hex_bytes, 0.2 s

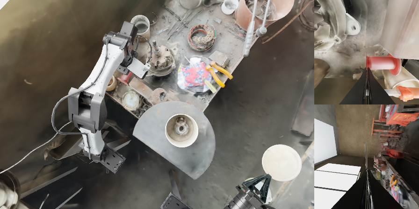R 337 667 -160, 69 -8 72, 12 99 0, 3. L -126 897 260, 0 100 -4, -50 -4 -86, 2. Camera 982, 0 99 10, 100 0 0

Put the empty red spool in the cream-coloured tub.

800800800800800800FFF84077F64380F7FC801FFF
